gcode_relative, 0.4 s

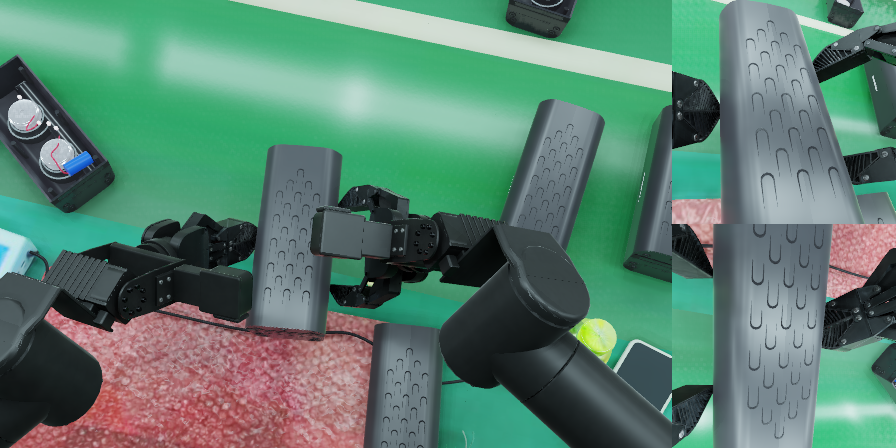R 498 58 102, 16 52 -84, 97 7 23, 93. L 486 167 111, 54 -41 -73, -82 -8 -56, 0. Camera 215 10 985, 33 6 -94, 18 -98 0

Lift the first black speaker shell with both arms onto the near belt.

T1 G91 G1 X47.0 Y-21.9 Z-1.4 A0.0 B-0.3 C-3.9 S90.5
T2 G91 G1 X55.2 Y-24.2 Z-1.8 A-0.1 B0.1 C-4.2 S0.0
